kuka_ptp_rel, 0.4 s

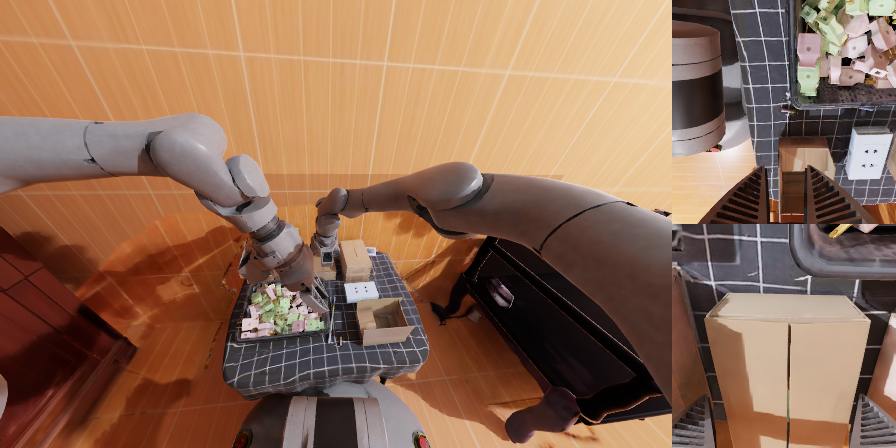R joints 43 3 -128 -53 -23 25 38, 663 57 59, 42 7 -90, -15 99 0, 118. L joints -52 65 93 -143 94 -65 14, 334 39 225, 5 -42 -91, 99 11 0, 31. Base. Camera 40 22 649, 83 -2 -55, 0 -100 4

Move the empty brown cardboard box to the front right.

R: PTP_REL {A1 6.55, A2 -4.48, A3 1.61, A4 -11.36, A5 3.06, A6 -1.50, A7 4.18}
R: GRIP(119.7)
L: GRIP(32.3)
